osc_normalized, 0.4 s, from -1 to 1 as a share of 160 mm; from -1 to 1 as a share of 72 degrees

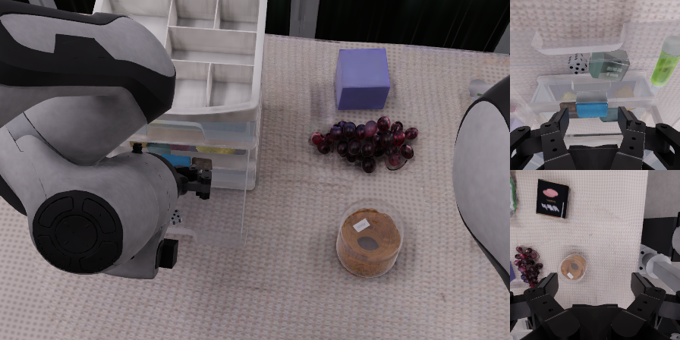R 336 -241 311, 1 1 -100, -100 1 -1, 85. L 443 120 116, 58 -1 -81, 2 100 1, 56. Camera 96 -33 826, 45 5 -89, 11 -99 0

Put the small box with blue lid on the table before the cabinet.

[0.000, 0.000, 0.000, 0.000, 0.000, 0.000, -1.00, 0.067, -0.002, -0.088, 0.000, 0.000, 0.000, -0.32]
